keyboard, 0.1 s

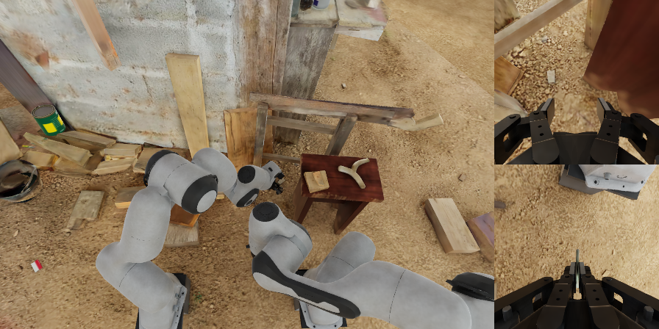R 64 970 202, 2 98 -22, 28 -21 -93, 3. L 156 1133 615, 45 83 33, 60 -1 -80, 52. Camera 1376, 1 84 54, 100 -1 0

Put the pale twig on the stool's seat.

R> d12 r13 w21 i1 x3 L> d3 f23 w16 i1 q2 l1
